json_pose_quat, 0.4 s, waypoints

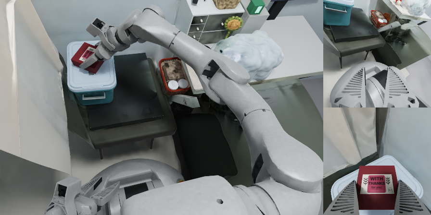R 688 86 206, 37 50 -78, 81 -59 0, 111. L 172 95 175, 41 -60 -69, -49 -78 38, 62. Camera 37 58 982, 41 -23 -88, -25 -96 14
{"right": {"position": [0.688, 0.086, 0.206], "rotation": [0.147, -0.843, -0.427, -0.293], "gripper": 0.111}, "left": {"position": [0.172, 0.095, 0.175], "rotation": [0.271, 0.900, -0.188, 0.284], "gripper": 0.062}}

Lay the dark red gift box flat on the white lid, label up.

{"right": {"position": [0.686, 0.086, 0.200], "rotation": [0.147, -0.843, -0.427, -0.291], "gripper": 0.101}, "left": {"position": [0.171, 0.095, 0.175], "gripper": 0.061}}
